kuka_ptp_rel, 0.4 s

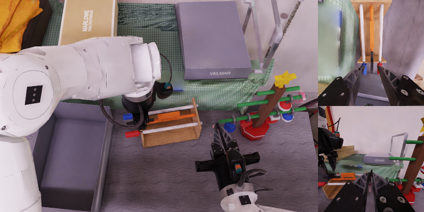R joints -76 -18 17 -143 41 -9 -63, 353 -136 69, 97 17 -19, 17 -99 1, 7. L joints -40 -86 61 -93 -98 35 -32, 413 60 25, 1 0 -100, -98 -17 -1, 40. Camera 24 3 876, 44 0 -90, 1 -100 0

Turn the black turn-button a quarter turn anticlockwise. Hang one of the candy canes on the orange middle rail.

R: PTP_REL {A1 12.93, A2 -7.04, A3 3.01, A4 -0.03, A5 23.46, A6 14.99, A7 -2.22}
R: GRIP(0.0)
L: PTP_REL {A1 5.63, A2 -0.06, A3 4.06, A4 12.11, A5 7.46, A6 -4.10, A7 -16.86}
L: GRIP(24.5)
